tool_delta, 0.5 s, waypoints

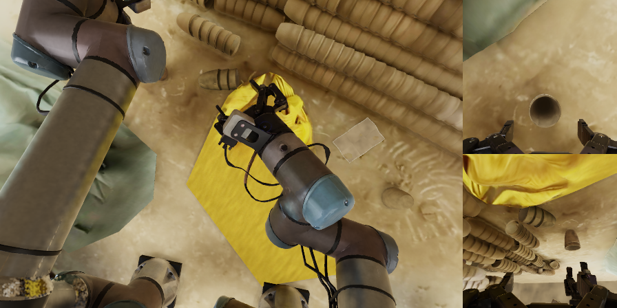R -37 513 149, -50 50 71, -82 0 -57, 87. L -293 596 288, 0 100 -1, -29 1 96, 87. Camera 744, -9 100 4, 100 9 0

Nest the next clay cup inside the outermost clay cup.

R500500500500500500501 L500500498500500500501
